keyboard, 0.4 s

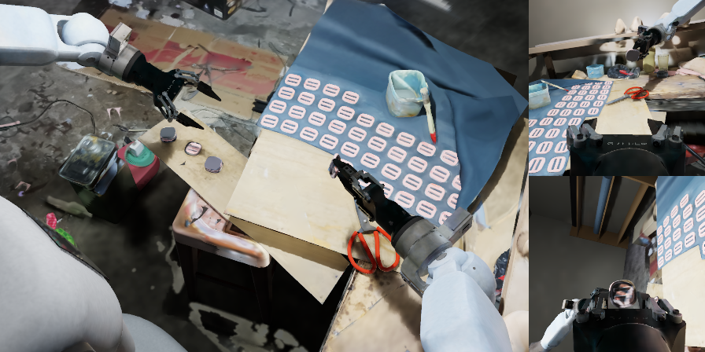R 141 743 513, -54 17 82, 28 96 -1, 43. L -116 772 680, 86 38 -35, -40 7 -91, 80. Camera 963, 0 83 56, 100 0 0

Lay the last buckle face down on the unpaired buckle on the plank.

R> a23 r15 w7 i4 q1 j7 x16 L> d22 r35 s25 k2 e2 l6
